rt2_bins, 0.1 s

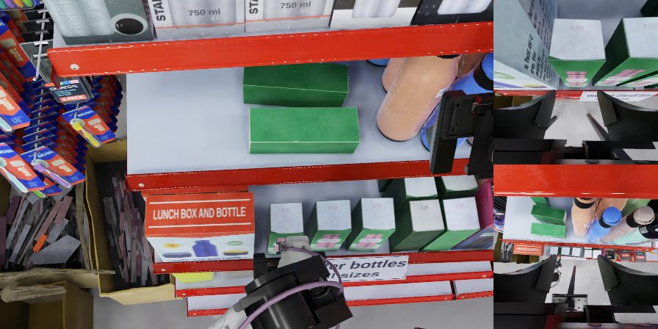R 274 -273 296, 83 1 -56, 0 -100 -1, 87. L 242 -74 -204, 89 -7 -44, -7 -100 1, 87. Camera 18 32 884, 38 -4 -93, -11 -99 0

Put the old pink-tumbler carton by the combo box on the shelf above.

0 128 128 128 128 128 128 0 128 128 128 128 128 128 0
